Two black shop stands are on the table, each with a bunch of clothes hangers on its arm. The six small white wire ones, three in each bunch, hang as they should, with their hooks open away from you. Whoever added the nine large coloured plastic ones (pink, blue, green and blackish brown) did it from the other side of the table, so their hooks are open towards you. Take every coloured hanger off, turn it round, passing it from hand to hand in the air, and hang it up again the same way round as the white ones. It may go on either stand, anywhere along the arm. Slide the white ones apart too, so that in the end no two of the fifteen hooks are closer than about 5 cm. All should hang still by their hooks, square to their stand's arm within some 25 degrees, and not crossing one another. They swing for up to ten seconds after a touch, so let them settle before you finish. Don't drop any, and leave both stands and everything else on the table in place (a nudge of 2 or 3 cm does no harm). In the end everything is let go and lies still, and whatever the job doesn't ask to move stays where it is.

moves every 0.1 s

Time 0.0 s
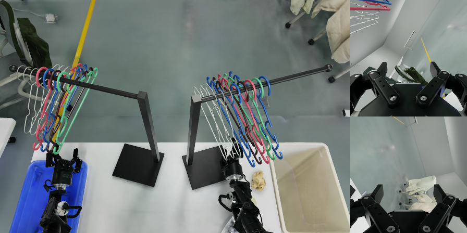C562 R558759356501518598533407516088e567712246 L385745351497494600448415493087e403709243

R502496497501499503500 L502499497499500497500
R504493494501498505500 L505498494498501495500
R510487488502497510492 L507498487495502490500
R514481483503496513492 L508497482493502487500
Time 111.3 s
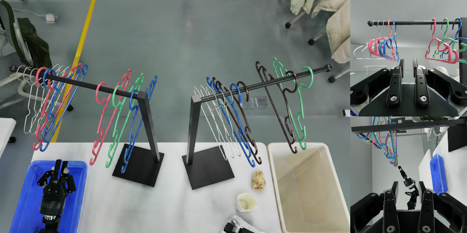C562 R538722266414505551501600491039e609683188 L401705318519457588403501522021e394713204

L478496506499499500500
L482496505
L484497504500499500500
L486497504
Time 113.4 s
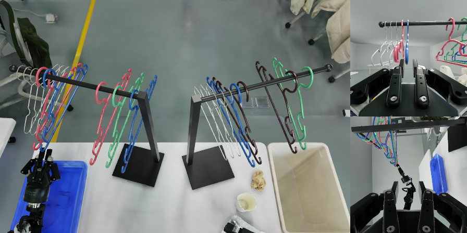C562 R538722266414505551501600491039e609683188 L389700327518459589402501520021e389708213

L502496508
L502497507
L502497507e496495507
L501497506e496495506
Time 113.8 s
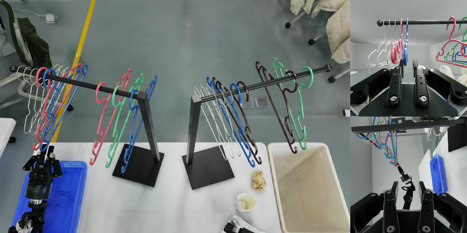C562 R538722266414505551501600491039e609683188 L390700330519459589402501521021e388707216

L499494506
L499495506
L500497506
L501499503500500500479
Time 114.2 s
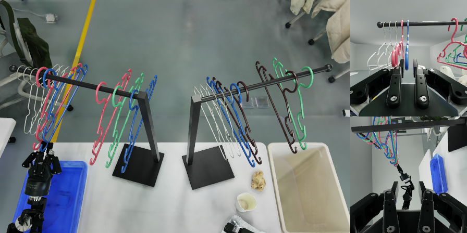C562 R538722266414505551501600491039e609683188 L390698332518459589402501520016e388707217

L501500501500500500479
L500501501500500500489
L500501501500500500494
L500500500500500500495
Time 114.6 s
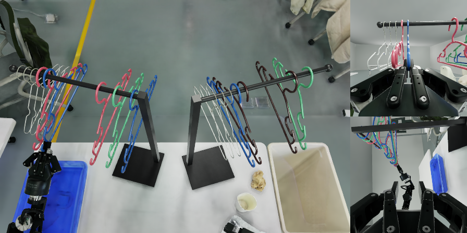C562 R538722266414505551501600491039e609683188 L390698332518459589402501520006e388707218

L501500500500500500495
hold
hold
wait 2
L500497498499500500494
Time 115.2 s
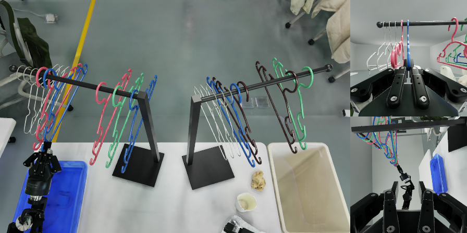C562 R538722266414505551501600491039e609683188 L390698332518459589402501520006e388706217

L500493496497500501495
L500486492495500502495
L500480490494500503495
L502476492493500503495
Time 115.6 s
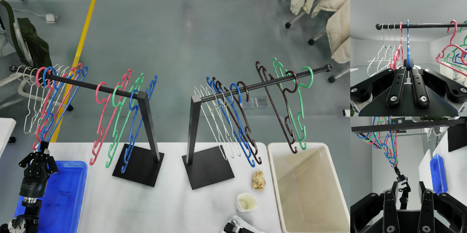C562 R538722266414505551501600491039e609683188 L391692330519466592402501520006e383701212

L503474494493500503494
L505473500493500503495
L506475505492500503495
L508477510492501503495
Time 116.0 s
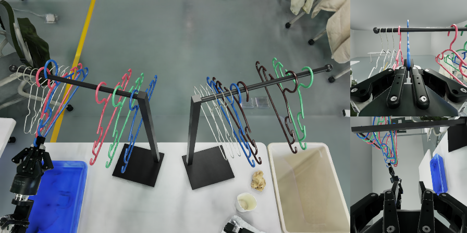C562 R538722266414505551501600491039e609683188 L393683331519477595402500520006e378691209

L509480514492501503495
L508488513493501503495
L509495510493501503495
L505505503492500501495
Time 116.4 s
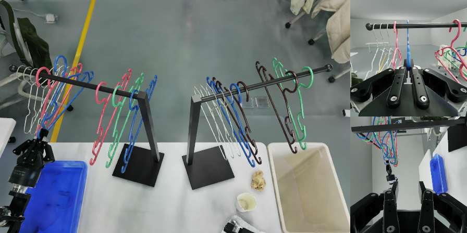C562 R538722266414505551501600491039e609683188 L396681335521490597402499521006e375685211

L504507496493500501495
L501513488494500500495
L499516484494501499494
L497518478494501498495
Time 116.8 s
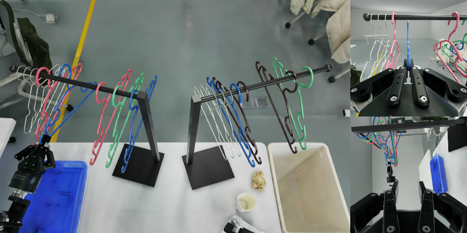C562 R538722266414505551501600491039e609683188 L396685331521497598402502521006e374681207

L496518473494501497495
L497522468491502494494
L498525466489502492495
L499520476491502494495
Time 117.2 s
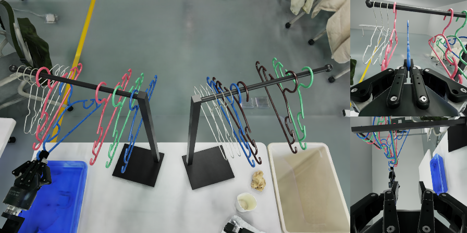C562 R538722266414505551501600491039e609683188 L395691319524505597404512523006e374675197

L501521478489503491495e502487485
L503517476488504487494
L506521474486504486495
L507521476487504485495
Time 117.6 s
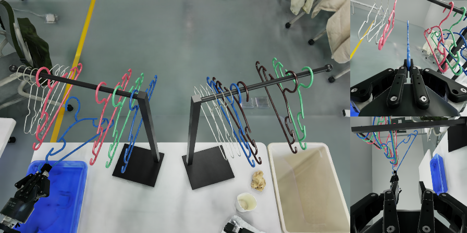C562 R538722266414505551501600491039e609683188 L397698310532516594409533525006e375671191

L510519478488505485495
L510517480488505485494
L513515482488506485495
L516515484489506485495
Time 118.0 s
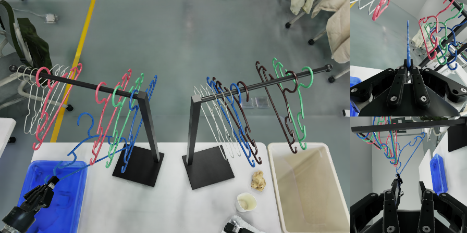C562 R538722266414505551501600491039e609683188 L403705302543523587421556524006e376670189

L521514486489507485495
L524512487489507485495
L528510489490507485495e501514502
L531510490491508485495e501519503
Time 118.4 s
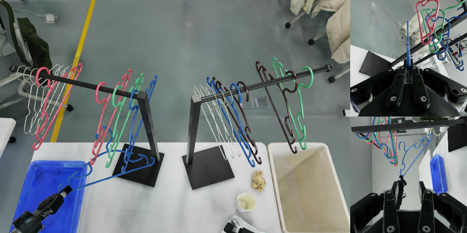C562 R538722266414505551501600491039e609683188 L413712296557527578438576520006e376672190

L533506492492507484495
L533504494492507485495
L521502497496505491495
L521501497496505491495
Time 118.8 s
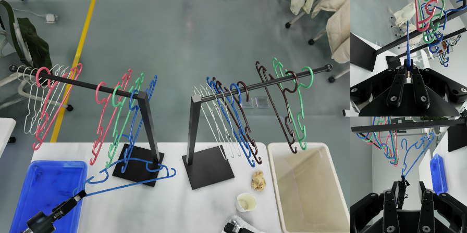C562 R538722266414505551501600491039e609683188 L424715293568523570454587516006e376677193

L529505494493507488495
L522501497495505491495
L522499498495505491495
L530504494492507488495
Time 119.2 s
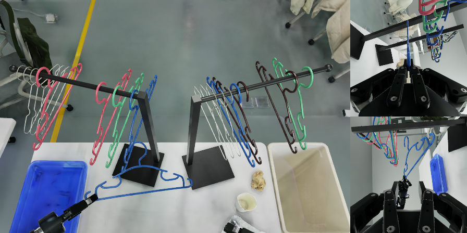C562 R538722266414505551501600491039e609683188 L435718290577520561468594509006e376681196

L522502497495505491495e499505512
L520500498496504491495e499504513
L522502496494506490495
L521500497495506491495
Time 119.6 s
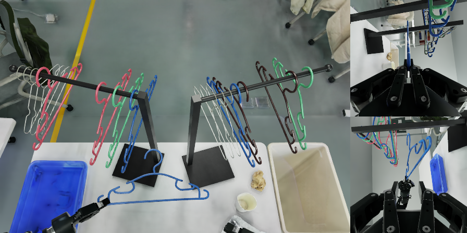C562 R538722266414505551501600491039e609683188 L444720288584515553481598502006e376685201

L516499499496505492495
L515501498496505492495e500505513
L513501498496504493495e499502514
L509498501498503495495
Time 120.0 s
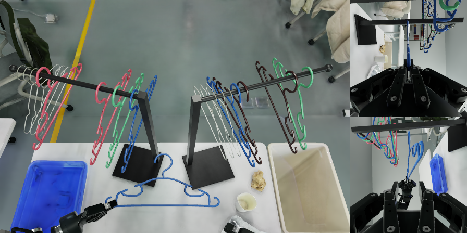C562 R538722266414505551501600491039e609683188 L450722286588510547491600496006e377688205

L507499500498503496495
L507500499498502496495
L506500499498502496495
L506500499498503495495e499499511
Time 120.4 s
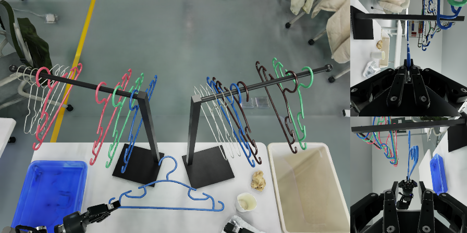C562 R538722266414505551501600491039e609683188 L453723285590507543496600493006e377691207

L506500500498503495495e499498513
L504498502499503497495
L502498501
L500497502
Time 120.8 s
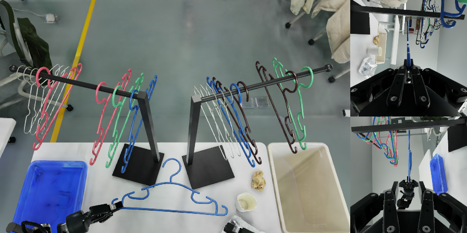C562 R538722266414505551501600491039e609683188 L454723285592504540499600491006e377690211

L500498501
hold
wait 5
R497500505500499501500
R495501509500498501500
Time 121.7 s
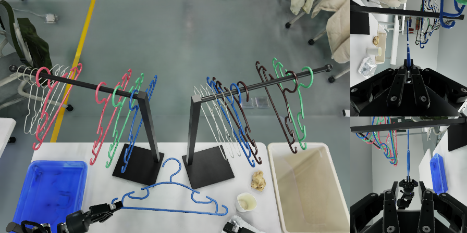C562 R537722267414505550500600491039e609684189 L454723285592504540500600491006e377690211

R493501515501496501500
R492500517501496501500
R493499517501496501500
R495499511
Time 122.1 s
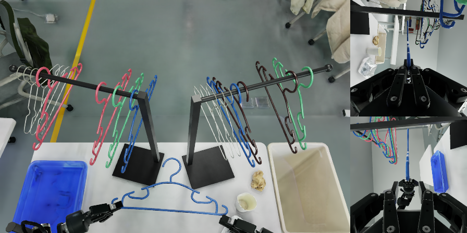C562 R534723272411504545500600491039e608690194 L454723285592504540500600491006e377690211

R496499509500498500485e502500514
R496500508500498500485e503499515
R497500508501498500490
R497499507
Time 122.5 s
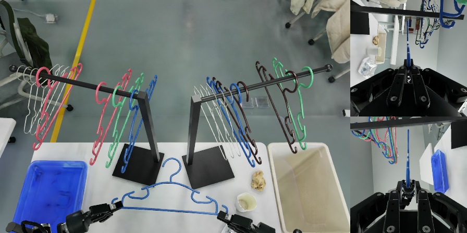C562 R533723275410504543500600491025e609691199 L454723285592504540500600491006e377690211

R497500506
R497500506500498500500e502499511
R497500506e502498513
R499499506
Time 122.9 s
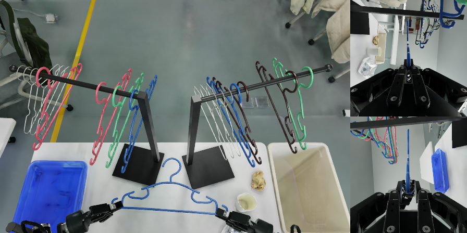C562 R532723277409503541500600491025e609691202 L454723285592504540500600491006e377690211

R500499503500500500475
R500500501500500500475
R500500500500499500487
R500500500500499500495
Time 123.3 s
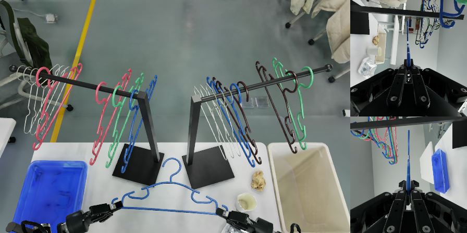C562 R532723278409503541500600491006e609691203 L454723285592504540500600491006e377690211

R500500500500500500495
R500501500500500500495
R500501500
R500500500
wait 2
L500500500500500500535
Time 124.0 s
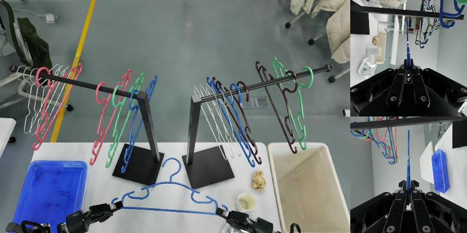C562 R532723278409503541500600491006e609691203 L454723285592504540500600491009e377690211

L500500500500500500535
L500500500500500500527
L500500500500500500508
hold
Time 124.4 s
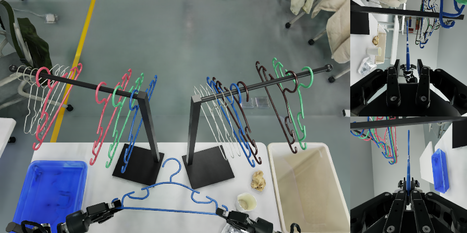C562 R532723278409503541500600491006e609691203 L454723285592504540500600491039e377689210

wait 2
L498500493500497500500
L496500485500494501500
R503500499501501499495 L493504473498491502500
R506500499502502497495 L491505466498489502500
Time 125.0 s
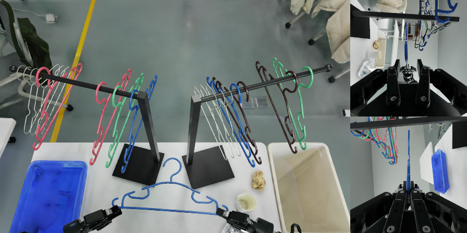C562 R532723277409504542500600492006e609690202 L452722279587504549500600493039e376685204

R513500499505505493495 L492506467497491502500
R518499498507507490495e509475491 L494506473497493502500
R523500496508508487495e509468488 L497504485498496501500e504498479
R525500495509508485495 L499503493e505507483
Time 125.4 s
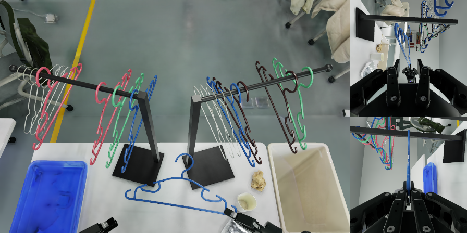C562 R540722278415511552515599503006e612681198 L450722272582506556498600491039e375679196

R527500495509509485495 L500504496
R527501495508509485495 L501502498
R526502495508508485495e501472487 L501501498
R526502495508508484495e499475486 Le504507492
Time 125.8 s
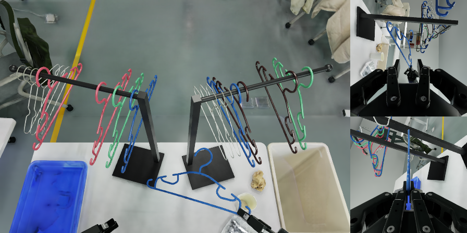C562 R551721278427520565537592514006e613668194 L450723271582507556499600490039e376680194

R527502495507509485495 Le505509490
R526503494507509485495
R525502495507508485495e495486484
R524502496507508485495e493497474
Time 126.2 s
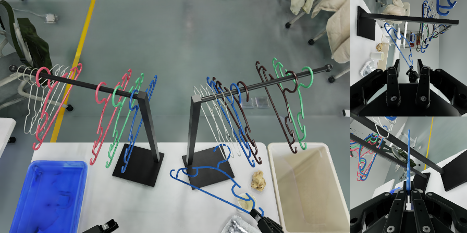C562 R562720277440525576558579519006e612660190 L450723271582507556499599490039e377682191

R527499499509510486495
R526497501510510486495 Le504507493
R524495505510509487495 Le504507493
R523493508511508487495e494511483
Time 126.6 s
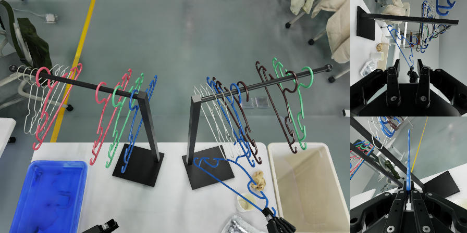C562 R572719279455524586575563521006e610661182 L450723271582507556499599490039e378683190

R519490513513507487495e495515488
R517486518515507487495
R513485520515505487495
R511484521515504488495
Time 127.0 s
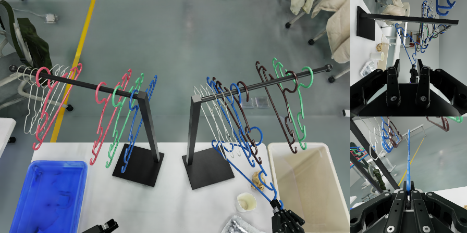C562 R578714286466514593587542525006e609667181 L450723271582507556499599490039e378683190

R510482523516504488495
R509480524516504488495
R508477525517504489495
R508476525517504489495 Le502504497
